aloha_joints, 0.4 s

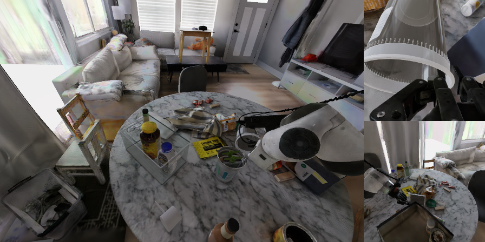R joints -12 20 4 -134 -96 141 -56, 523 -170 65, 29 -66 -69, -75 -60 26, 16. Camera 431 387 515, 59 -52 -62, -63 -78 5
[-0.209, 0.352, 0.071, -2.344, -1.675, 2.459, -0.983, 0.18]

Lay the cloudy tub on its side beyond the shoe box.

[-0.187, 0.352, 0.063, -2.356, -1.674, 2.477, -0.979, 0.33]
